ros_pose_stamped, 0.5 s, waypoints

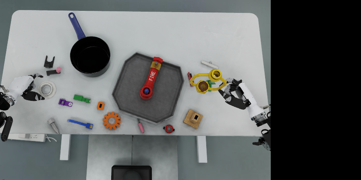R 407 -312 142, 22 94 26, 97 -23 0, 10, tips -54 122 195, -56 170 188, -64 128 153, -84 130 144, -104 131 134. L 434 398 -5, 11 -70 -71, 99 15 0, 79, tips 38 102 194, 37 200 186, 56 131 159, 76 134 150, 96 137 141. Camera 181 -6 993, 24 0 -97, 2 -100 0
right_pose: {position: {x: 0.4069, y: -0.3117, z: 0.1424}, orientation: {x: -0.479, y: -0.378, z: -0.621, w: 0.492}}
right_gripper: {position: 0.0097}
right_thumb: {thumb_x: -0.0539, thumb_y: 0.1216, thumb_z: 0.1954}
right_index: {index_x: -0.0560, index_y: 0.1703, index_z: 0.1878}
right_middle: {middle_x: -0.0635, middle_y: 0.1283, middle_z: 0.1527}
right_ring: {ring_x: -0.0840, ring_y: 0.1305, ring_z: 0.1442}
right_little: {little_x: -0.1036, little_y: 0.1309, little_z: 0.1338}
left_pose: {position: {x: 0.4344, y: 0.3982, z: -0.0049}, orientation: {x: 0.602, y: 0.702, z: -0.248, w: 0.290}}
left_gripper: {position: 0.0789}
left_thumb: {thumb_x: 0.0384, thumb_y: 0.1017, thumb_z: 0.1942}
left_index: {index_x: 0.0372, index_y: 0.2004, index_z: 0.1860}
left_middle: {middle_x: 0.0557, middle_y: 0.1306, middle_z: 0.1591}
left_ring: {ring_x: 0.0757, ring_y: 0.1345, ring_z: 0.1502}
left_little: {little_x: 0.0956, little_y: 0.1375, little_z: 0.1409}

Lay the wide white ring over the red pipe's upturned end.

right_pose: {position: {x: 0.4069, y: -0.3118, z: 0.1425}, orientation: {x: -0.479, y: -0.377, z: -0.621, w: 0.492}}
right_gripper: {position: 0.0000}
right_thumb: {thumb_x: -0.0538, thumb_y: 0.1219, thumb_z: 0.1954}
right_index: {index_x: -0.0561, index_y: 0.1700, index_z: 0.1878}
left_pose: {position: {x: 0.4330, y: 0.3982, z: -0.0138}, orientation: {x: 0.601, y: 0.702, z: -0.249, w: 0.290}}
left_gripper: {position: 0.0770}
left_index: {index_x: 0.0367, index_y: 0.2013, index_z: 0.1853}
